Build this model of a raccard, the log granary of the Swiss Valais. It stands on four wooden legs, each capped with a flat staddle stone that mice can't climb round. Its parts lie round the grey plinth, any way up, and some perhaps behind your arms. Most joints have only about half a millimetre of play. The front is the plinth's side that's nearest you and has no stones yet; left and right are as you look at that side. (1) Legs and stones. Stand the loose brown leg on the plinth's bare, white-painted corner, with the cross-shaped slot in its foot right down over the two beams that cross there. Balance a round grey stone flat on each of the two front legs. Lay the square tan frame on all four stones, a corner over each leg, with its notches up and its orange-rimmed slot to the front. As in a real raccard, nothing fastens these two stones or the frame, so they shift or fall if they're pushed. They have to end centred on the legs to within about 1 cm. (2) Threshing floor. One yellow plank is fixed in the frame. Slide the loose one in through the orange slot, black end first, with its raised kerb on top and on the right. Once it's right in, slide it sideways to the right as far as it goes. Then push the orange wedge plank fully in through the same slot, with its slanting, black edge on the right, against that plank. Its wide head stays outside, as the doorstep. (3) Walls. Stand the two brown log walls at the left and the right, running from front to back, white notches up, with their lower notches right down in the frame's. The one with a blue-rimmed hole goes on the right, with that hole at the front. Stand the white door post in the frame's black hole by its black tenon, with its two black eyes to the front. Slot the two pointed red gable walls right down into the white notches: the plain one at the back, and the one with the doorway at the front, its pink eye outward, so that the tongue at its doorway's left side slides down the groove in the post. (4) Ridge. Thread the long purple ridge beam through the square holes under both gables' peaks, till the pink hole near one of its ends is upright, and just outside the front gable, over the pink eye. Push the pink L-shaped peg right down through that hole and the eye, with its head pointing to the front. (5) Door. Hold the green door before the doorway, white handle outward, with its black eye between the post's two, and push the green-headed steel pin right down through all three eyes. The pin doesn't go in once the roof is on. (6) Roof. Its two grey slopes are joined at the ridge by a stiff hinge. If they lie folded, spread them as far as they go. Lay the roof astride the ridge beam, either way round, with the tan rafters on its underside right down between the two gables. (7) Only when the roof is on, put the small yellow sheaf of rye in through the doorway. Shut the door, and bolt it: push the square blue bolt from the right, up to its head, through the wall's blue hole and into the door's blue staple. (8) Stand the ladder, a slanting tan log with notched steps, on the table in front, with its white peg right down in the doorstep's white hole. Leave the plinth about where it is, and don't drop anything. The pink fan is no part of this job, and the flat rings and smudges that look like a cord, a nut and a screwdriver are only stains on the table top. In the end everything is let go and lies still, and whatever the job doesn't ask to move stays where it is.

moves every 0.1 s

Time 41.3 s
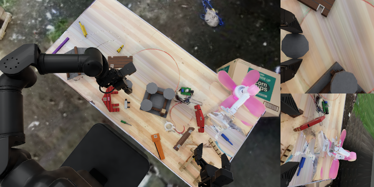C581 R591717218532561572591502458108e511705128 L485740299520597510546500411065e395648288

L520455490501497499490
L526457486501496499490
L530468481501497498490
L529479482501497499490
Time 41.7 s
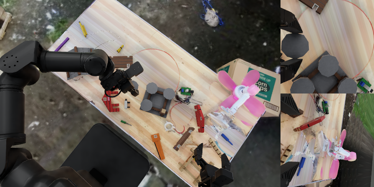C581 R591717218532561572591502458108e511705128 L495726292520597512552500414065e401644289

L526486480500498500490
L527490481501497499490
L527494482501496499490
L526497478500497500490
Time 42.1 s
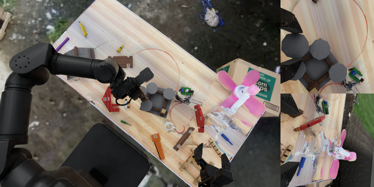C581 R591717218532561572591502458108e511705128 L505722285521597513555500417065e409644289

L526499478500497501490
L527499479500496500490
L525500479500497500490
L525500479500497500490
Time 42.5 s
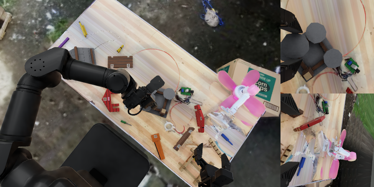C581 R591717218532561572591502458108e511705128 L517722275519597514560500420065e421646287

L527499479500496500490
L526499479500497500490
L526497480500497500490
L526496480500497500490
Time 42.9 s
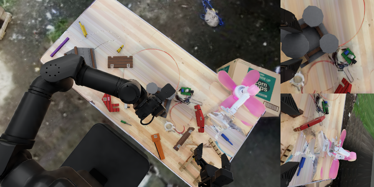C581 R591717218532561572591502458108e511705128 L528722267518597515564500423065e432647283

L525495482500498500490e526492489
L515496489e517489493
L509504498501498500490
L507511498
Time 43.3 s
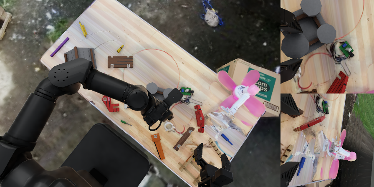C581 R591717218532561572591502458108e511705128 L534722262518597516566500425065e439645279

L506513495
L505511496
L502506499
L500505499
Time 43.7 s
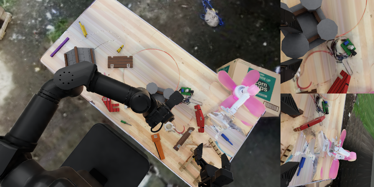C581 R591717218532561572591502458108e511705128 L536726261518597516566500425065e442647278

L500506500
L500508500e501498500
L500507500e501498500
L500505502
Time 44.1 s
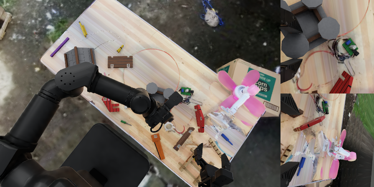C581 R591717218532561572591502458108e511705128 L536729261518597515566500425065e442647277

L501503502
L500502500
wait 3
L501501500
L500502499499499500490
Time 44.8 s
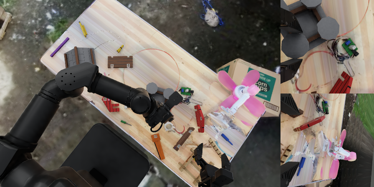C581 R591717218532561572591502458108e511705128 L536730261518597516566500425065e442648277

L500504499
L500505500
L500504501
L500504501
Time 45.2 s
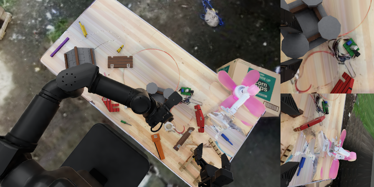C581 R591717218532561572591502458108e511705128 L536732261518597515566499425065e442648277

L500502500
hold
hold
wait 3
R498493503496497494460 L500500500500500500521
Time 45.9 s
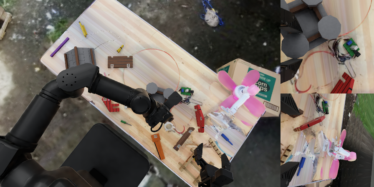C581 R591716218533561572591500459106e511704127 L536732261518597515567499425066e442649277

R497487506492495489460 L500500500500500500521
R490488506490493486460 L500500500500500500518
R485491504490492485460 L500500500500500500507
R482496500489492485460 L500499500
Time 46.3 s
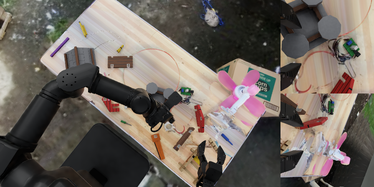C581 R588711220540563567592476468055e517701121 L536732261518597515567499425085e442649277

R483498498489492485464 L499497500
R483501496489492486477 L499493499
R484502495489492486490 L499489500
R485503494489491486500 L499486501
